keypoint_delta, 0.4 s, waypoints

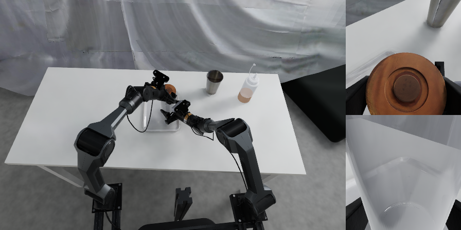R -19 903 578, -69 29 67, 70 0 72, 76. L -22 780 581, 45 70 56, 79 -2 -61, 79. Camera 950, 0 86 50, 100 0 0

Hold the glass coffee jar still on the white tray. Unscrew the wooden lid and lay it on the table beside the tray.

R501499500510500512488499489 L528499483448501565442498495
